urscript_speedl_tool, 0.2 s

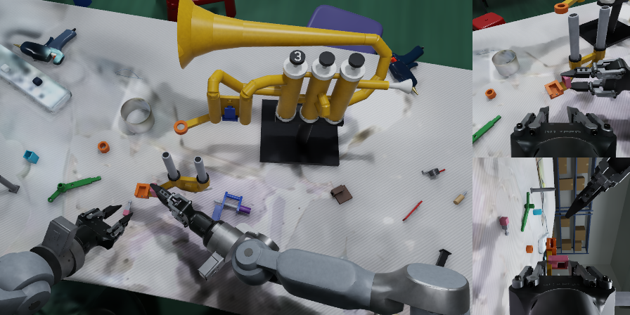R -194 920 336, -79 9 60, -5 -100 8, 35. L -254 893 277, 33 70 63, 85 7 -52, 32. Camera 1046, 0 91 42, 100 0 0

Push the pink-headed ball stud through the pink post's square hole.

speedl(in_tool([0.000, 0.000, 0.000, 0.00, 0.00, 0.00]), a=5) # right
rq_move(255) # right
speedl(in_tool([-0.130, -0.023, 0.036, 0.33, 0.19, -0.38]), a=5) # left
rq_move(179) # left
